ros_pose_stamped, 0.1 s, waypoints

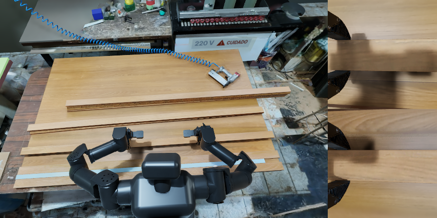R 400 -284 48, 12 0 -99, 99 1 12, 56. L 395 238 49, 3 0 -100, -100 -1 -3, 55. Camera -108 -2 1424, 50 -3 -87, -6 -100 0
right_pose: {position: {x: 0.4001, y: -0.2838, z: 0.0476}, orientation: {x: 0.701, y: 0.710, z: 0.043, w: 0.042}}
right_gripper: {position: 0.0562}
left_pose: {position: {x: 0.3952, y: 0.2375, z: 0.0493}, orientation: {x: -0.711, y: 0.703, z: -0.013, w: 0.011}}
left_gripper: {position: 0.0555}

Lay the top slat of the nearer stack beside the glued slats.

right_pose: {position: {x: 0.3628, y: -0.2880, z: 0.0356}, orientation: {x: 0.694, y: 0.717, z: 0.045, w: 0.044}}
right_gripper: {position: 0.0498}
left_pose: {position: {x: 0.3608, y: 0.2338, z: 0.0370}, orientation: {x: -0.719, y: 0.695, z: -0.014, w: 0.017}}
left_gripper: {position: 0.0492}
